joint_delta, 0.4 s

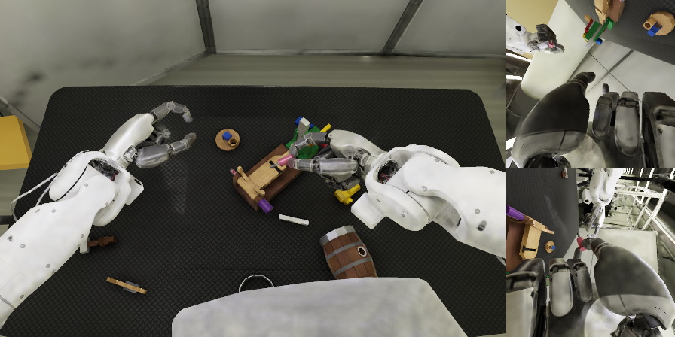R joints 102 -51 -24 109 -12 -18 -18, 459 -12 226, -3 93 -35, -78 20 60, 11, tips -36 -87 194, -34 -103 194, -18 -77 99, 1 -78 93, 19 -85 82. L joints 45 -57 32 87 -69 -10 10, 540 181 193, 28 -87 -41, 96 28 7, 27, tips -47 80 196, -45 114 197, -21 74 101, -1 77 95, 18 83 84. Camera 176 52 786, 42 0 -91, 1 -100 0

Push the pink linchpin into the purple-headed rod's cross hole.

R500500500500500500500489t500501500i500500500 L425509603407444583530503t500500500i500500500l500500500
